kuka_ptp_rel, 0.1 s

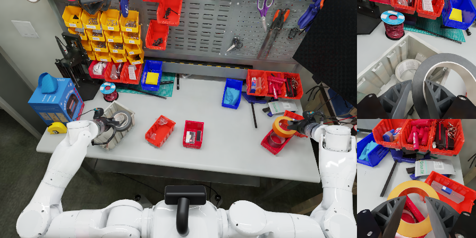R joints -21 6 32 -80 65 51 35, 494 -567 170, 71 6 -70, 7 -100 -1, 28. L joints -71 4 56 -111 -125 54 34, 499 362 158, 68 -10 -73, 1 -99 14, 17. Camera -100 27 1089, 55 -1 -84, 0 -100 1

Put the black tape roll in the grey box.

R: PTP_REL {A1 -0.11, A2 -0.25, A3 0.17, A4 0.84, A5 -0.93, A6 -0.19, A7 1.09}
R: GRIP(28.3)
L: PTP_REL {A1 -0.02, A2 1.39, A3 -0.86, A4 0.88, A5 -0.12, A6 1.20, A7 1.16}
L: GRIP(0.0)
